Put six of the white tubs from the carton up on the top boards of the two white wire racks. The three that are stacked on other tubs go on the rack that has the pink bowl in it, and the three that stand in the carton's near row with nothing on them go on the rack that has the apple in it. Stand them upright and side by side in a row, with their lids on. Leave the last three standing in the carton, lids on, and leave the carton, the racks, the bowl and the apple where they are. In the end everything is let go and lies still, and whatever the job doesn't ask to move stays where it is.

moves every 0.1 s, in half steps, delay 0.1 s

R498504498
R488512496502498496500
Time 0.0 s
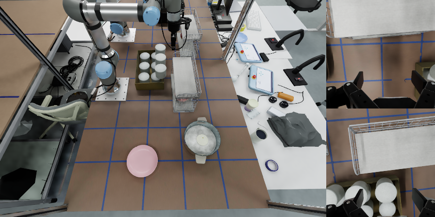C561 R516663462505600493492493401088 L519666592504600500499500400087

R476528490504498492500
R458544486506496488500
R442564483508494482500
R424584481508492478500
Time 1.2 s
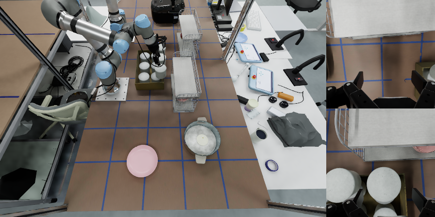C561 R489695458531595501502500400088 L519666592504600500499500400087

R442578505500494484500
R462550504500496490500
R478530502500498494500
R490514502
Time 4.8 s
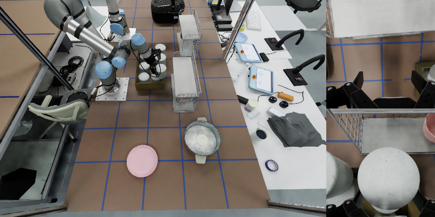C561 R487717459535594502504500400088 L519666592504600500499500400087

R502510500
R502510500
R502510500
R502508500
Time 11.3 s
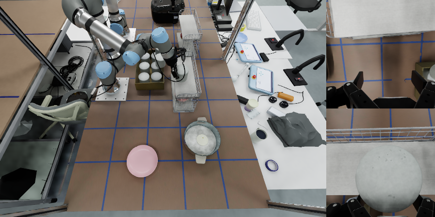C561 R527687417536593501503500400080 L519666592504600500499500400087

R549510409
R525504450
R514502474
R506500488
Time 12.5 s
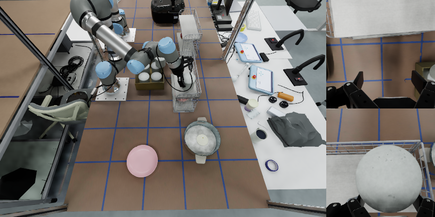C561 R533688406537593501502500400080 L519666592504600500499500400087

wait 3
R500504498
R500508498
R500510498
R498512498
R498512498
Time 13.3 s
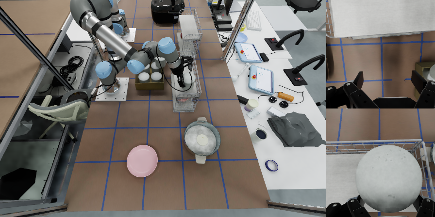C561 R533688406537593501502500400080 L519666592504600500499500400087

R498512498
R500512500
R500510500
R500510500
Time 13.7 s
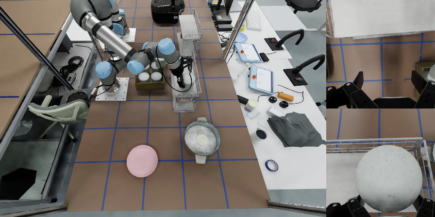C561 R533690406537593501502500400080 L519666592504600500499500400087

R500510500
R498510500
R498510500
R498510500
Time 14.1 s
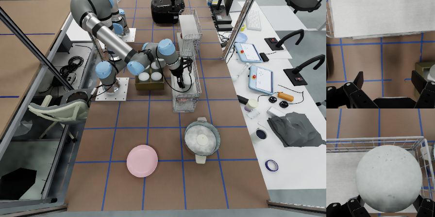C561 R533691406537593501502500400080 L519666592504600500499500400087

R500510500
R500510498
R500510498
R500508498
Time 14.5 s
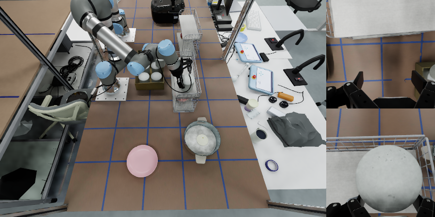C561 R532692407537593501502500400080 L519666592504600500499500400087

R500504498
hold
hold
hold
R500502500500500500514
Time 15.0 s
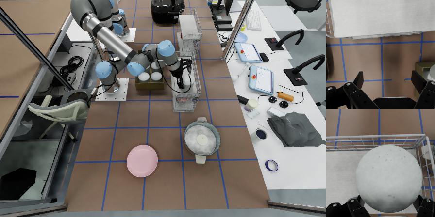C561 R532692406537593501502500400080 L519666592504600500499500400087

R500502500500500500508
R500500500500500500508
R500500500500500500508
R500500500500500500508
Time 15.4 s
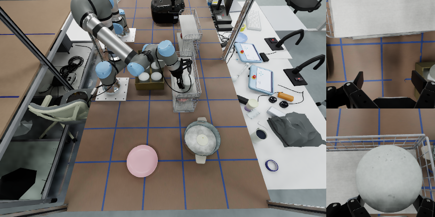C561 R532692406537593501502500400088 L519666592504600500499500400087

hold
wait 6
R488498500
R478496500
R476484500
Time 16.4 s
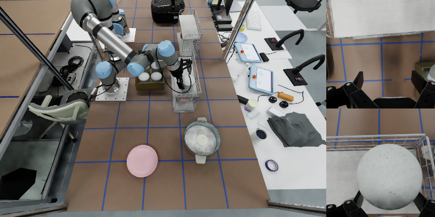C561 R532692406537593501502500400087 L519666592504600500499500400087

R476474500
R480464500
R484458500
R486452500
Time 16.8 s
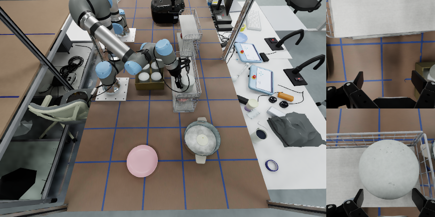C561 R529690406537593501502500400087 L519666592504600500499500400087

R488450500
R490456500
R490456500
R490456500
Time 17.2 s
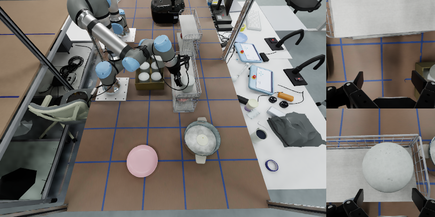C561 R528684406537593501502500400087 L519666592504600500499500400087

R490454500
R490450500
R488450500
R488448500
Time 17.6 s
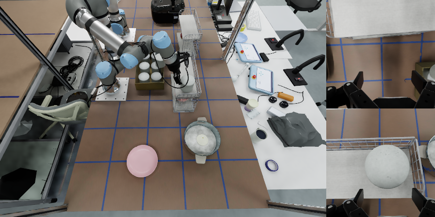C561 R527679406537593501502500400087 L519666592504600500499500400087

R490456500
R492468500
R496480500
R498488500
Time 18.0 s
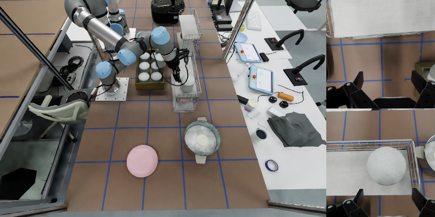C561 R525674406537593501502500400087 L519666592504600500499500400087

R500494500
R500496500
hold
hold
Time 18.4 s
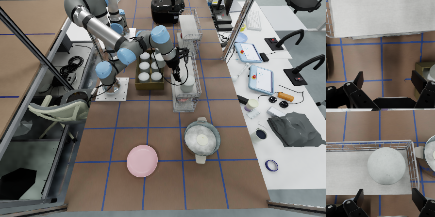C561 R525674406537593501502500400087 L519666592504600500499500400087

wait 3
R498504514
R497518554
R489538616500500504500
R474562684
R451582749498498506500
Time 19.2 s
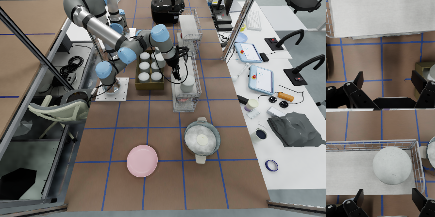C561 R525676415537593501502500400087 L519666592504600500499500400087

R454570709
R427582737
R395590753
R408574703
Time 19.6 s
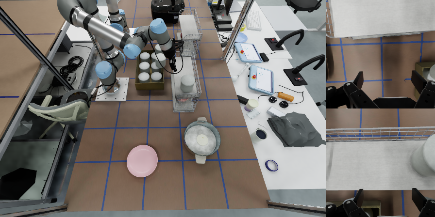C561 R518685443535594501503500400087 L519666592504600500499500400087

R379582717
R355586714500498498500
R380570667
R362572664
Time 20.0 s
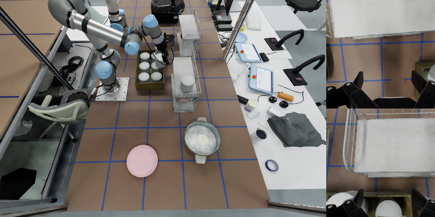C561 R504695469535594501503500400087 L519666592504600500499500400087

R358570644500498496500
R361564626
R383552597500500496500
R419536565
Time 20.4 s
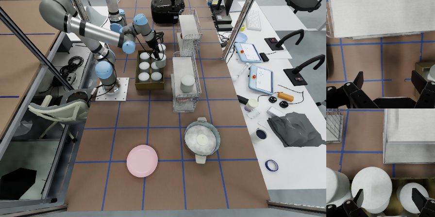C561 R488703486536593501504500400087 L519666592504600500499500400087

R450522537
R472512518
R486508508
R492504504
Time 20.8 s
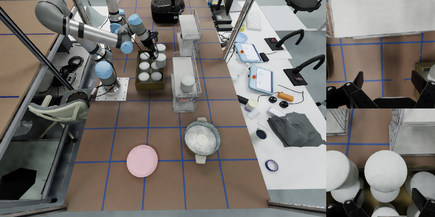C561 R482705490537593501504500400087 L519666592504600500499500400087

R496504502
hold
hold
hold
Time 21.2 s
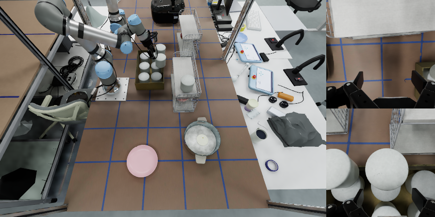C561 R482706491537593501504500400087 L519666592504600500499500400087

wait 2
R506510498
R512520498500500504500
R516528498
R514526498
R514528500
R512528500
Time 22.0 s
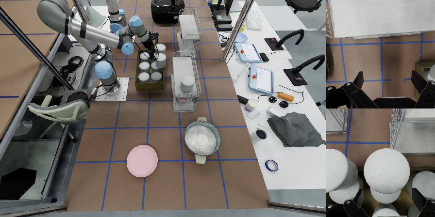C561 R483709490536593501504500400087 L519666592504600500499500400087

R510528500
R510528500
R510526500
R510524500
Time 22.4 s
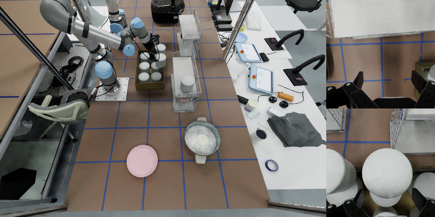C561 R484712490536593501504500400087 L519666592504600500499500400087

R508522500
R508520500
R508518500
R506516500
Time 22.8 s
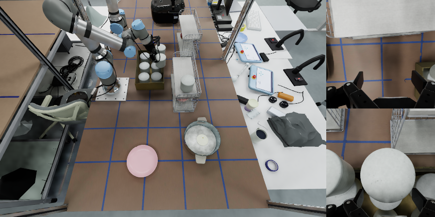C561 R485715490536593501504500400087 L519666592504600500499500400087

R506516500
R506514500
R504512500
R504512500
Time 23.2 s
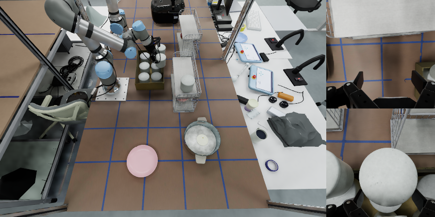C561 R486716490536593501504500400087 L519666592504600500499500400087

R504510500
R504510500
R504508500
R504508500
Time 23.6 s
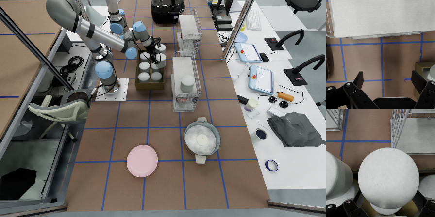C561 R486718490536593501504500400087 L519666592504600500499500400087

R504508500
R504508500
R504508500
R502508500
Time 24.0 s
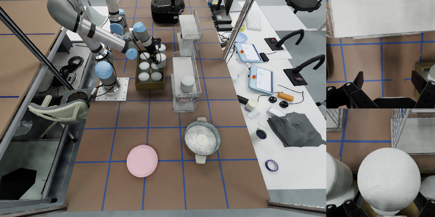C561 R487718490536593501504500400087 L519666592504600500499500400087

R502508500
R502508500
R502506500
R502504500
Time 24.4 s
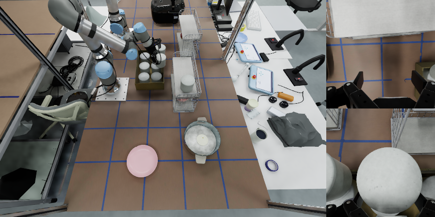C561 R487719490536593501504500400087 L519666592504600500499500400087

hold
hold
hold
hold
R500500500500500502460
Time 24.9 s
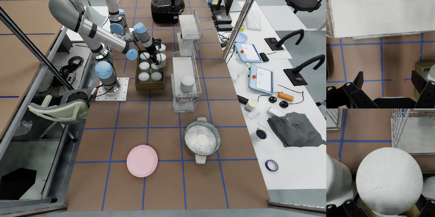C561 R487720490536593501504500400087 L519666592504600500499500400087

R500500500500500502460
R500500500500500502460
hold
R500500500500500500460
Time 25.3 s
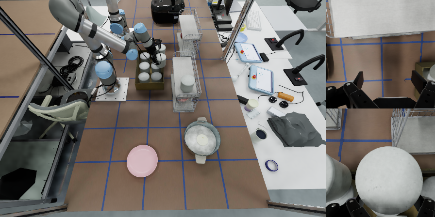C561 R487720490535594501504500400082 L519666592504600500499500400087

R500500500500500500460
R500500500500500500460
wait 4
R500488500
R500476500
R500464500
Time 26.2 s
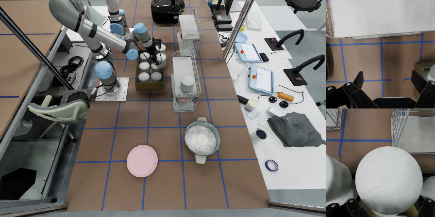C561 R487719490535594501504500400082 L519666592504600500499500400087

R500454500
R500452500
R500450500
R500448500
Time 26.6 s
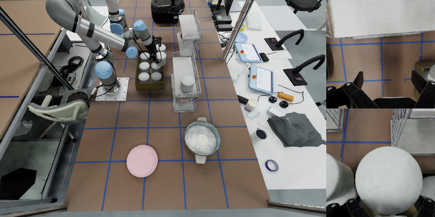C561 R487714490535594501504500400082 L519666592504600500499500400087

R500456500
R500456500
R500456500
R500454500
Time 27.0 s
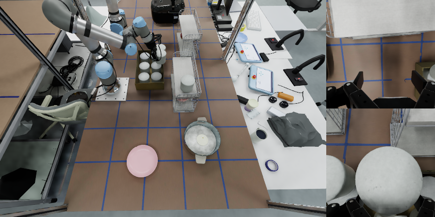C561 R487709490535594501504500400082 L519666592504600500499500400087

R500452500
R500450500
R500448500
R500448500
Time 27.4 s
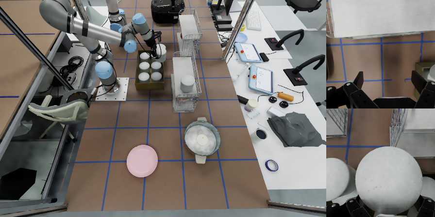C561 R487703490535594501504500400082 L519666592504600500499500400087

R500456500
R500456500
R500456500
R500454500
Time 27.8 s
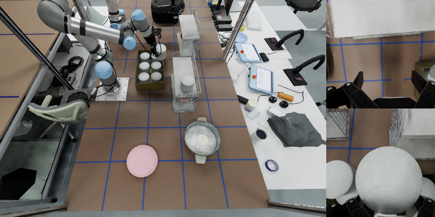C561 R487698490535594501504500400082 L519666592504600500499500400087

R500452500
R500450500
R500448500
R500448500
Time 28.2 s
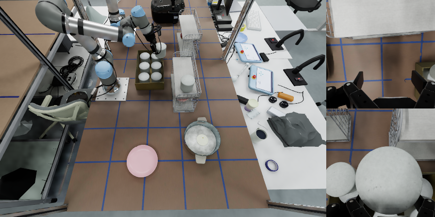C561 R487693490535594501504500400082 L519666592504600500499500400087

R500456500
R500456500
R500456500
R500454500
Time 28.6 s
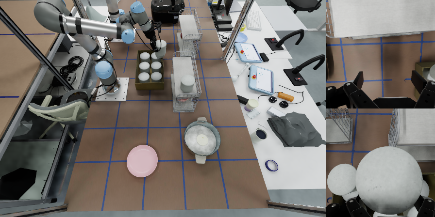C561 R487687491535594501504500400082 L519666592504600500499500400087

R500452500
R500450500
R500448500
R500448500
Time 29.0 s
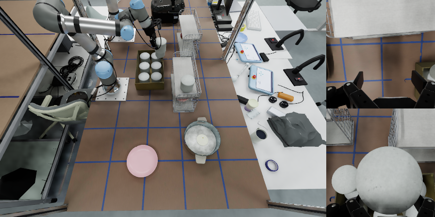C561 R487682491535594501504500400082 L519666592504600500499500400087

R500456500
R506460494
R512464490
R520464486
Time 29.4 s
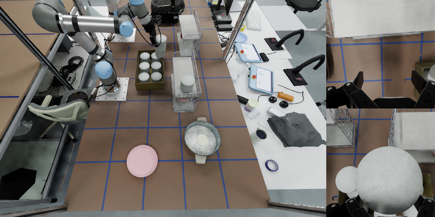C561 R488677490535594501504500400082 L519666592504600500499500400087

R524464484
R528464482
R528464482
R522472486
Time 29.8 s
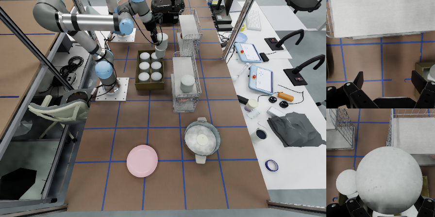C561 R491672488535594501504500400082 L519666592504600500499500400087

R516480490
R510488494
R504494498
hold
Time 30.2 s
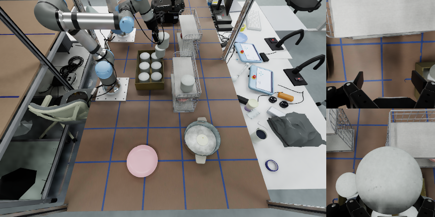C561 R493670487535594501504500400082 L519666592504600500499500400087

hold
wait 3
R520508486500502500490
R575522439500506500490
R646542368500510498490
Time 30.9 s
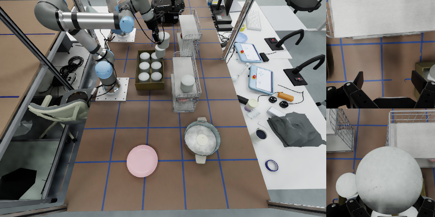C561 R494670486535594501503500400082 L519666592504600500499500400087

R705564286500514496490
R678556308500512496490
R630542348500510498490
R630552312500510496490
